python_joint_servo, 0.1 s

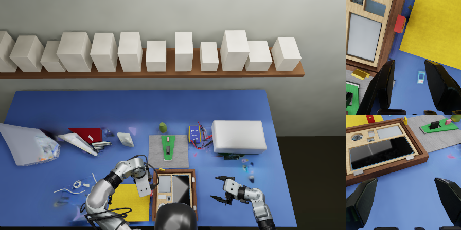R joints -4 -64 -1 -11 38 5 64, 226 -156 94, 26 82 -50, 95 -31 -1, 75. L joints -96 72 -89 3 -9 -37 -81, 238 156 84, -18 -6 -98, -33 94 0, 37. Camera 49 15 1095, 46 2 -89, 4 -100 -1
right.servo_j([-0.071, -1.123, -0.018, -0.197, 0.657, 0.094, 1.121])
right.gripper.move(0.075)
left.servo_j([-1.675, 1.255, -1.556, 0.046, -0.157, -0.643, -1.411])
left.gripper.move(0.037)

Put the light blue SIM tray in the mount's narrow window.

left.servo_j([-1.656, 1.132, -1.558, 0.572, -0.049, -1.056, -1.364])
left.gripper.move(0.036)
